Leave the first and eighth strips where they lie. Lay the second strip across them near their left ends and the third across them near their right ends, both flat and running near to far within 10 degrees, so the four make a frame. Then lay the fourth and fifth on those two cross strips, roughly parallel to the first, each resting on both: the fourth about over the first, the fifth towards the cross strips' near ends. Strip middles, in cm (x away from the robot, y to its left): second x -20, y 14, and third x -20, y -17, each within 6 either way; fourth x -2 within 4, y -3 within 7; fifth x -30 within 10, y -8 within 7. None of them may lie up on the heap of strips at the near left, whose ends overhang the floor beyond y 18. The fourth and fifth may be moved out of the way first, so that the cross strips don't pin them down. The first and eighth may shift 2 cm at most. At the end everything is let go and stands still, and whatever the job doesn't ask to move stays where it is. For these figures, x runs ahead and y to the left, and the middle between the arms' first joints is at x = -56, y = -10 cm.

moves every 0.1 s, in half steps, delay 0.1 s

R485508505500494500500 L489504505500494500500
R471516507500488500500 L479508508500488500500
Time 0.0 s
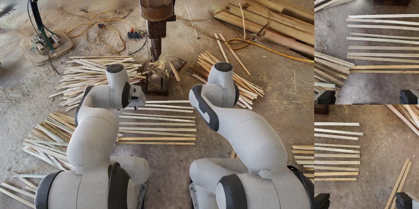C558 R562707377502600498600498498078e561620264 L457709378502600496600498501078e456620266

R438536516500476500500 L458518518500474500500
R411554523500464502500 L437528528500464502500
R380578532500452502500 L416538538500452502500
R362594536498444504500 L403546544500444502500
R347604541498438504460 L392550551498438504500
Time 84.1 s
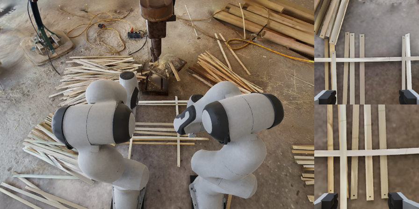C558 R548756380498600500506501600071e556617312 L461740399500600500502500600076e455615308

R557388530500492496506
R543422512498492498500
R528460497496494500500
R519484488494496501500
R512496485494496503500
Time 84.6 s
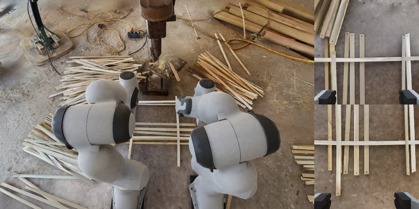C558 R554740387501600503504497600076e547615296 L461740399500600500502500600076e455615308

R510500485494496503500
R510498485494496503500
R510498485494496503500
R509498489
R505496492
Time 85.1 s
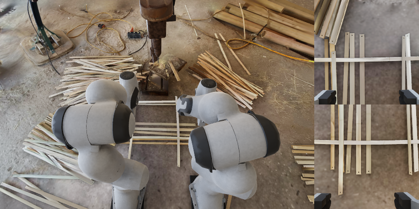C558 R555741385500600500503500600076e546615295 L461740399500600500502500600076e455615308

R500498496
hold
hold
hold
hold
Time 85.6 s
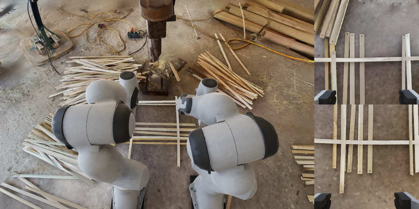C558 R555740385500600500502501600076e545616295 L461740399500600500502500600076e455615308

hold
hold
hold
hold
hold
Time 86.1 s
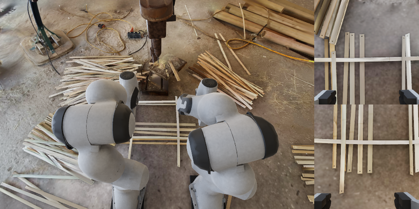C558 R555740385500600499502501600076e545616294 L461740399500600500502500600076e455615308

hold
hold
hold
hold
hold
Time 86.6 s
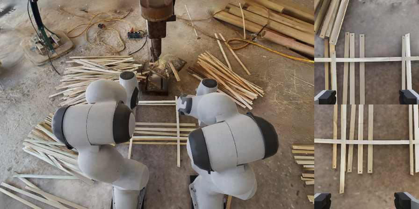C558 R555740385500600499502501600076e545616294 L461740399500600500502500600076e455615308

hold
hold
hold
hold
hold
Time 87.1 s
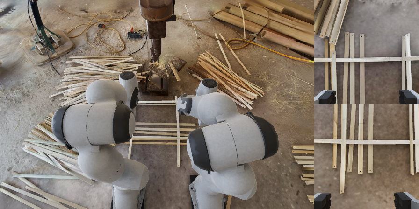C558 R556740385500600499502501600076e545616294 L461740399500600500502500600076e455615308

done
